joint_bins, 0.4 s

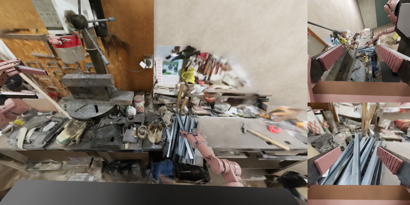R joints -116 116 94 -115 4 24 -18, 511 -236 122, 88 9 -47, 10 -100 0, 81. L joints -137 -51 32 -126 -128 119 5, 330 345 587, 29 -90 -32, -91 -16 -37, 79. Torso joints 270. Base. Head 0 41. Camera 60 -2 758, 75 1 -66, 3 -100 1

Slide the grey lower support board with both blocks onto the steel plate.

139 122 119 131 112 120 140 255 128 128 128 128 128 128 128 254 128 128 128 128 128 128
